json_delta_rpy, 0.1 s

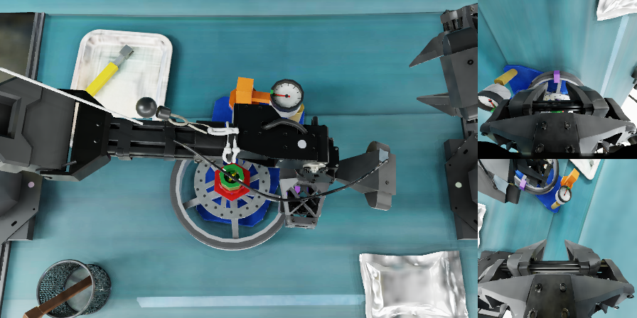R 110 -250 234, 23 45 -86, 88 29 38, 44. L -12 -86 95, -1 -2 -100, -100 9 0, 43. Camera -163 5 775, 28 1 -96, 0 -100 -1

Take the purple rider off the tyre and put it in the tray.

{"right": {"grip": 0.65}, "left": {"position": {"x": -0.1, "y": 0.0, "z": -3.0}, "grip": 0.63}}
